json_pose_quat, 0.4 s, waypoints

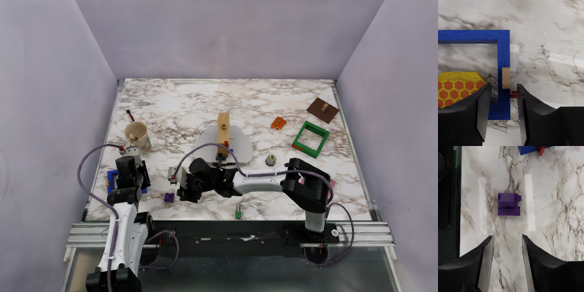R 136 179 66, 1 83 -56, 100 -2 -2, 35. L 204 346 57, 69 17 -70, 24 -97 0, 31. Camera -162 46 951, 50 -1 -87, -1 -100 1
{"right": {"position": [0.136, 0.179, 0.066], "rotation": [0.335, -0.632, -0.616, -0.331], "gripper": 0.035}, "left": {"position": [0.204, 0.346, 0.057], "rotation": [0.044, -0.916, -0.113, -0.382], "gripper": 0.031}}

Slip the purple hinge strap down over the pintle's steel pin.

{"right": {"position": [0.133, 0.193, 0.066], "rotation": [0.332, -0.629, -0.608, -0.351], "gripper": 0.036}, "left": {"position": [0.203, 0.346, 0.057], "gripper": 0.032}}
